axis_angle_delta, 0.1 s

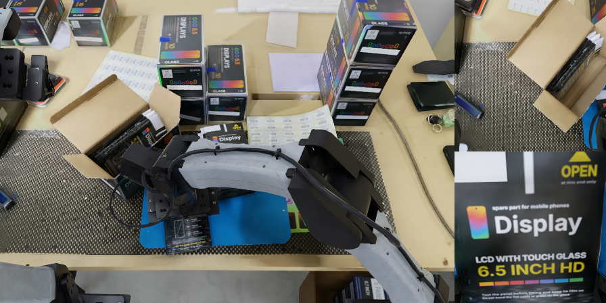R 212 114 14, 17 3 -98, 16 -99 0, 92. L 273 358 313, 48 2 -88, 2 -100 -1, 98. Camera -129 24 731, 57 0 -82, 2 -100 1

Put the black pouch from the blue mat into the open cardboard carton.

right position: 0.1 -0.2 0.1; rotation: -0.99 0.15 -0.01 0.4; gripper: 8.6
left position: 0.0 0.0 0.0
